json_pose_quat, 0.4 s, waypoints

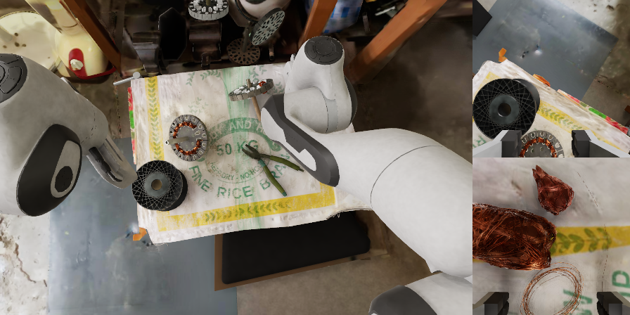R 709 -167 19, 0 -2 -100, -99 -16 1, 70. L 560 251 209, 0 0 -100, 79 61 0, 41. Camera 415 3 753, 21 0 -98, -2 -100 0
{"right": {"position": [0.709, -0.167, 0.019], "rotation": [0.007, 0.763, -0.647, 0.004], "gripper": 0.070}, "left": {"position": [0.560, 0.251, 0.209], "rotation": [0.003, -0.443, -0.896, -0.001], "gripper": 0.041}}

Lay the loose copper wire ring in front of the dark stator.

{"right": {"position": [0.711, -0.169, 0.011], "rotation": [-0.001, 0.767, -0.641, -0.003], "gripper": 0.072}, "left": {"position": [0.560, 0.251, 0.210], "rotation": [0.002, -0.444, -0.896, -0.001], "gripper": 0.044}}
